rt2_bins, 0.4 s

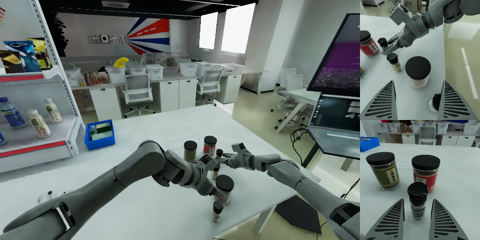R 729 -233 58, 70 45 -55, 54 -84 0, 69. L 460 -136 149, 36 -57 -74, -84 -54 0, 115. Base. Camera 46 26 716, 87 -1 -49, 0 -100 1

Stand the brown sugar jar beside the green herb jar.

0 125 129 131 128 128 130 106 132 127 123 129 126 129 9 128 128 128
